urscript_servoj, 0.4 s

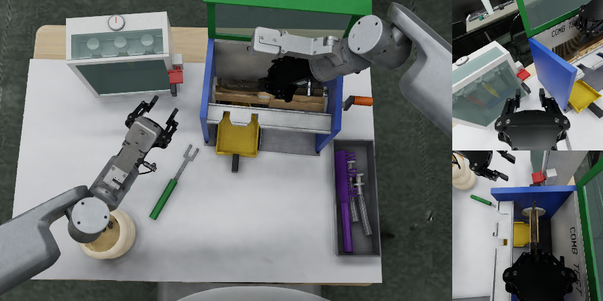R joints 81 34 -91 -77 46 29 52, 493 -33 195, 4 62 -78, 100 -8 -1, 5. L joints -38 74 79 -125 -52 3 29, 441 164 188, 85 -40 -34, -49 -84 -24, 37. Camera 176 40 1036, 22 0 -98, 1 -100 0
servoj([1.4213, 0.6007, -1.5944, -1.3396, 0.8071, 0.5049, 0.9002]) # right
rq_move(236) # right
servoj([-0.6638, 1.2843, 1.3774, -2.1769, -0.9017, 0.0499, 0.5060]) # left
rq_move(120) # left

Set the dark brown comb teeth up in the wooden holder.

rq_move(255) # right
servoj([-0.6593, 1.1419, 1.3219, -2.1818, -1.1587, 0.1518, 0.7916]) # left
rq_move(118) # left
